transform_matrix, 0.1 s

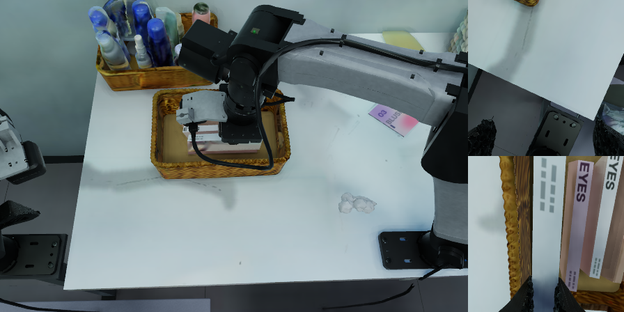R 185 -20 123, -2 10 -99, 100 4 -1, 16. L 54 281 208, 18 -38 -91, -91 -40 -1, 71. Camera -120 5 716, 41 -4 -91, -2 -100 3
right matrix: -0.037 0.999 -0.016 0.185 0.994 0.039 0.104 -0.020 0.104 -0.013 -0.994 0.123; gripper: 0.016
left matrix: 0.365 -0.914 0.175 0.054 -0.832 -0.405 -0.379 0.281 0.417 -0.007 -0.909 0.208; gripper: 0.071

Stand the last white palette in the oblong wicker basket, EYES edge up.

right matrix: -0.047 0.999 -0.008 0.189 0.991 0.047 0.123 -0.014 0.124 -0.003 -0.992 0.091; gripper: 0.010
left gripper: 0.072
